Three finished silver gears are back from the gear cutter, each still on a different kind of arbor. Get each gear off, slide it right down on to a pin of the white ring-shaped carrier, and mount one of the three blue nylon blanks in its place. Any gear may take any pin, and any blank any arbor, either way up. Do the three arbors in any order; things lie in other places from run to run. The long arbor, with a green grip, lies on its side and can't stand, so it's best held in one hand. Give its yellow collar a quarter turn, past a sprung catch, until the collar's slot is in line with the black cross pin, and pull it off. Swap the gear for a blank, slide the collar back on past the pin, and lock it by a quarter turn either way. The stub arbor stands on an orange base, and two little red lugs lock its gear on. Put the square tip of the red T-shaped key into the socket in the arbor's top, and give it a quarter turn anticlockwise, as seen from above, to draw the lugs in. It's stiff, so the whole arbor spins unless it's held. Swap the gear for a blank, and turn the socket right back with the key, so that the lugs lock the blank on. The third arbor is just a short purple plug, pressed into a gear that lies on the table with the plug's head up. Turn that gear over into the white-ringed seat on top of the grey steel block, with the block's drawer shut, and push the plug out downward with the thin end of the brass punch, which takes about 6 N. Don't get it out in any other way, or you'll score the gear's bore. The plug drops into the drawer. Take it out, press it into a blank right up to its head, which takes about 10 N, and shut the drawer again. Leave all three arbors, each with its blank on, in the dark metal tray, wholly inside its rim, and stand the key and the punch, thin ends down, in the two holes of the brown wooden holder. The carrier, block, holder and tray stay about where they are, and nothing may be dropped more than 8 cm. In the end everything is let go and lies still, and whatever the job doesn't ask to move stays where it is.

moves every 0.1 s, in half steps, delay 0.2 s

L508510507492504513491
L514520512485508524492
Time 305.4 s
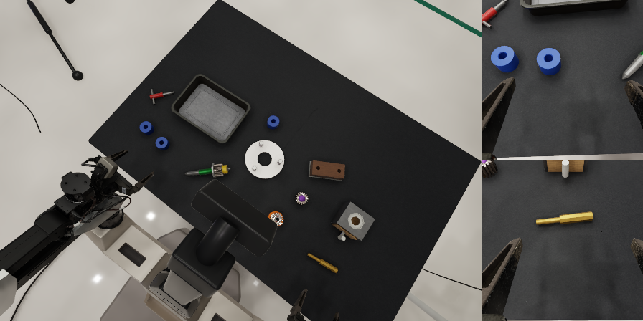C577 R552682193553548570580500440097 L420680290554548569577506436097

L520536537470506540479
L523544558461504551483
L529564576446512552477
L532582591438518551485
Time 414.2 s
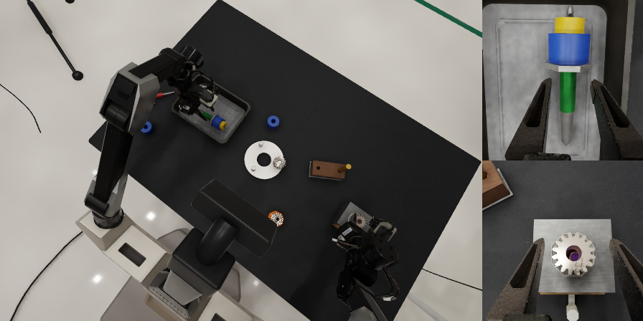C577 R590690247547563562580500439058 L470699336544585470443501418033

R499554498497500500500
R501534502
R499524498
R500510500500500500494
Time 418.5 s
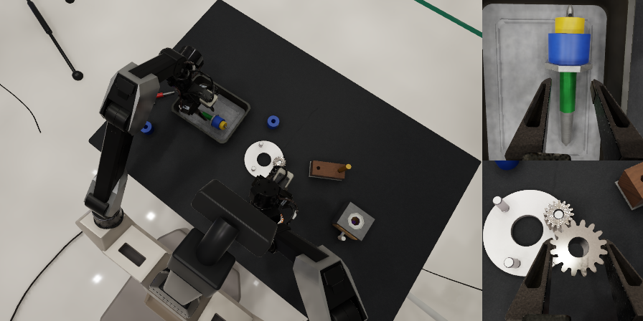C577 R525690283541562568585503447042 L470699336544585470443501418033

R434544529495496496490
R467530512495500496490
R480518507
R491514502
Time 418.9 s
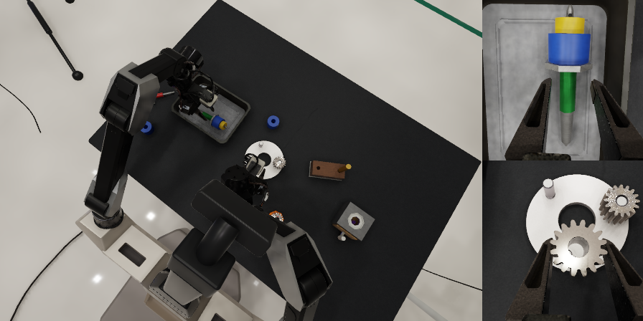C577 R510696291540562567585501448042 L470699336544585470443501418033

R496514501
R500516500
R504518499
R503516498
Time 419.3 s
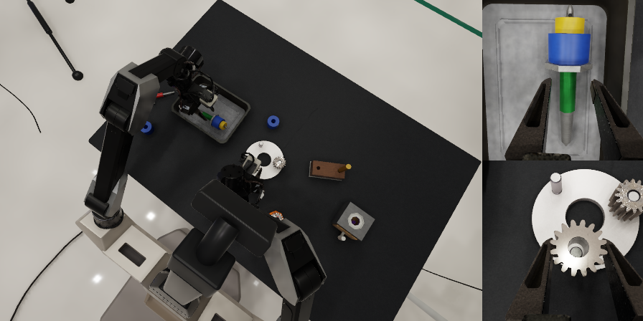C577 R508698292540562567585501448042 L470699336544585470443501418033

R502510499
R499506498
R497506500
R497506500
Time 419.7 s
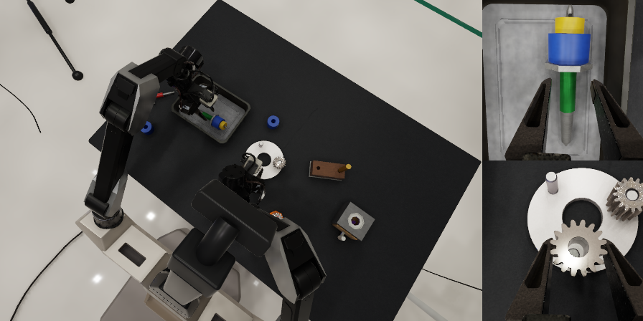C577 R509699292541562567585501447042 L470699336544585470443501418033

R497506500
hold
hold
hold
hold
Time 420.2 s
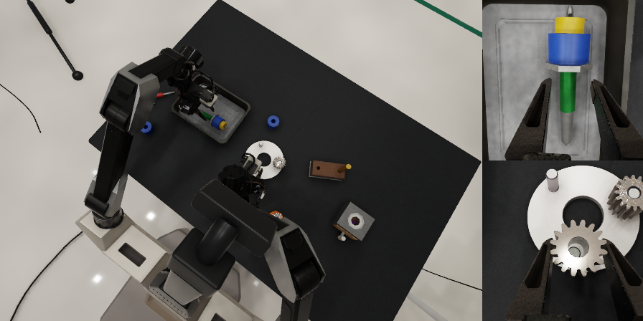C577 R509700292541563566585500447042 L470699336544585470443501418033

R499508498
R498516497497498500490
R500518497
R500514497
R500510497
R502508499
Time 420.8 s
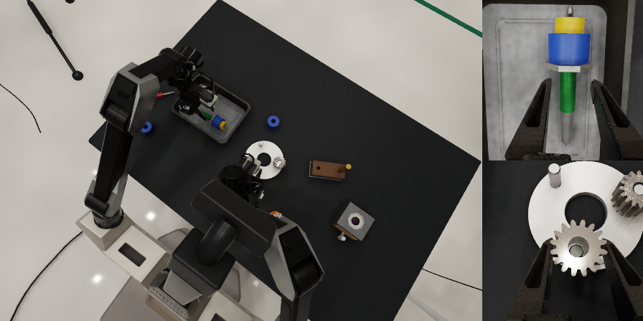C577 R509702292540563566586500448042 L470699336544585470443501418033

R500512500
R500516500
R500512497
R500508497
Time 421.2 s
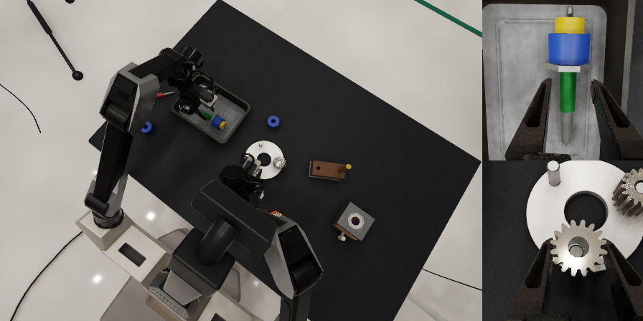C577 R509703292540563566585500448042 L470699336544585470443501418033

hold
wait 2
R500512497
R500522497
R500528497
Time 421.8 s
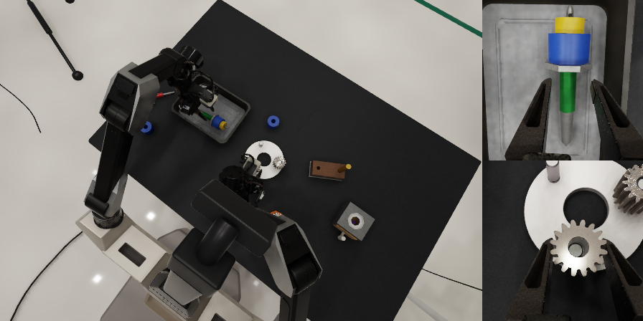C577 R509704292540563566585500448042 L470699336544585470443501418033

R499530496
R499522498
R497516500
R500508500
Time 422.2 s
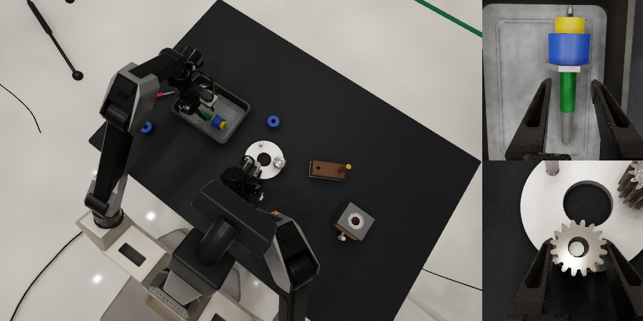C577 R509708292540563566585500448042 L470699336544585470443501418033

R500506500
R500504500
R499504498
R499504498
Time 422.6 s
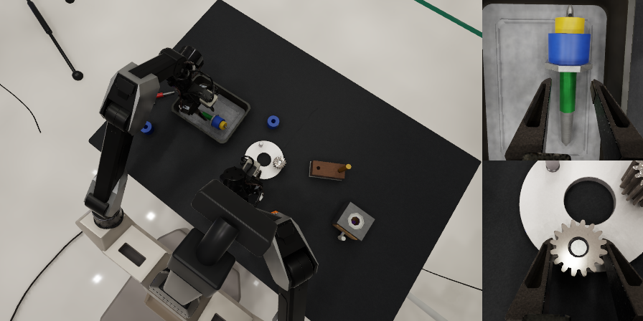C577 R509709292540563566585500448042 L470699336544585470443501418033

R499504498
R500504500
R500502500500500500514
R500502500500500500514
R499502498500500500512
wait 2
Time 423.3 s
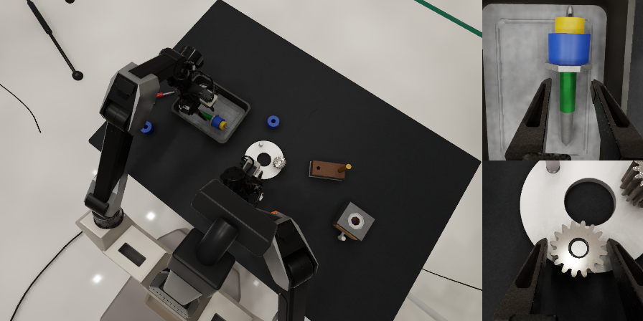C577 R509709292540563566585500448054 L470699336544585470443501418033

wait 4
R500478503503502500500
R499454506
R501450502
R507448502
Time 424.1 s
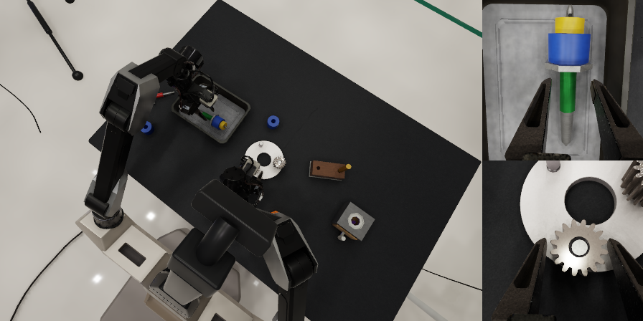C577 R508709292540563566586500448054 L470699336544585470443501418033

R517468493500502500500
R522478486497502500500
R541478472496504501478
R558476457494504502478
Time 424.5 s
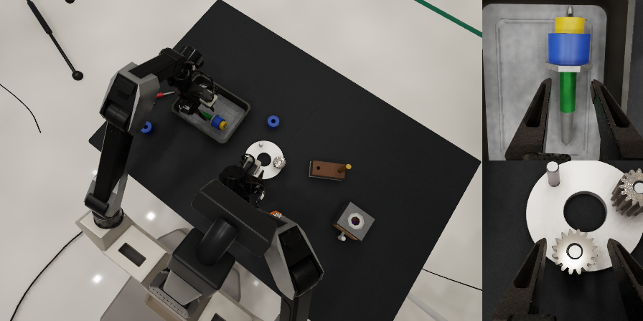C577 R509702291540563566585500448054 L470699336544585470443501418033

R586466439494506505487
R603458424494508509500
R616458414493510508500
R618460410492508506500
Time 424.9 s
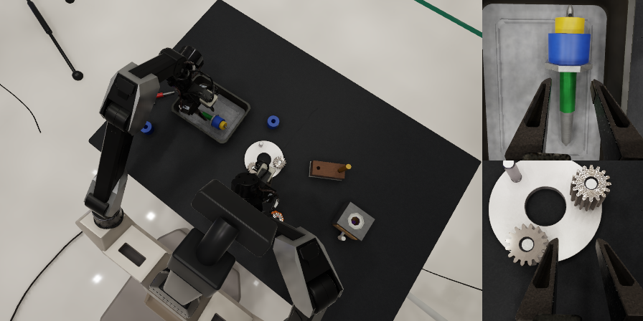C577 R520700282540568562584499446033 L470699336544585470443501418033

R617470409490508507500
R615476407492510509500
R615482407492510506500
R614488405492510506500
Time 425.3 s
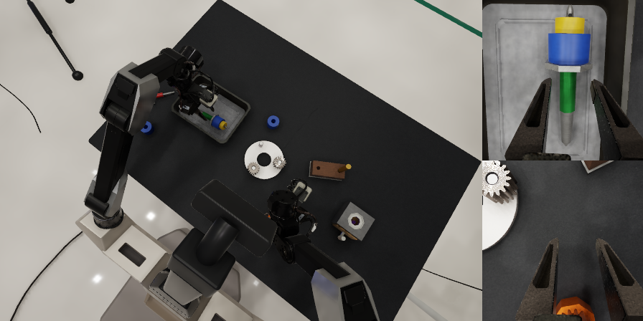C577 R542696265539575554582499443033 L470699336544585470443501418033

R610498403490510507500
R609504405489508508500
R599510412489508506500
R591514418490508503500
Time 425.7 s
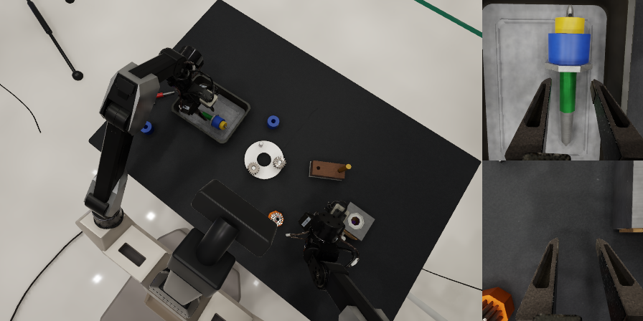C577 R563697248536581546580499440033 L470699336544585470443501418033

R560516443492502506500
R537512463495498506500
R515506484
R507502492
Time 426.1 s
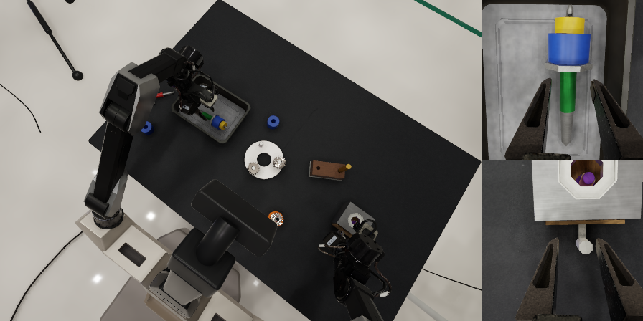C577 R578700235533585541579499439033 L470699336544585470443501418033

hold
hold
R495522496500500503500
R494544495501500504500
R495542494
